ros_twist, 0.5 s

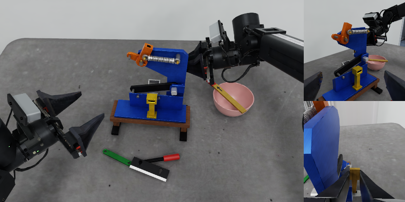R 486 -79 180, 8 96 -28, 99 -10 -7, 12. L 315 122 211, 67 -74 1, -74 -67 1, 80. Camera -39 -9 618, 67 0 -74, 0 -100 0

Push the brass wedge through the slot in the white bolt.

right_twist: {linear: {x: 0.000, y: -0.003, z: -0.026}, angular: {x: 0.00, y: 0.00, z: 0.00}}
right_gripper: {position: 0.000}
left_twist: {linear: {x: 0.000, y: 0.000, z: 0.000}, angular: {x: 0.00, y: 0.00, z: 0.00}}
left_gripper: {position: 0.080}
